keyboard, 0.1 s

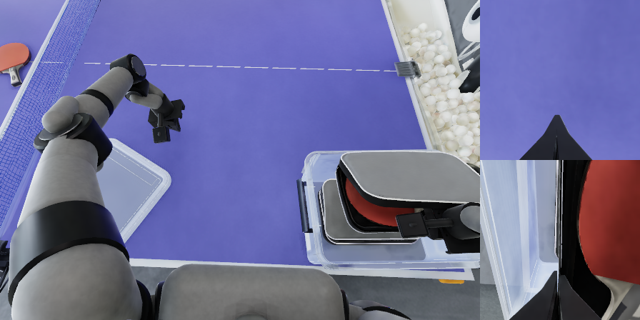R 398 562 91, -1 100 1, -4 -1 100, 1. L -203 696 439, 23 97 -6, -97 22 -5, 0. Camera 775, 0 91 42, 100 0 0

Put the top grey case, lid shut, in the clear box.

R> a1 f6 s1 x1
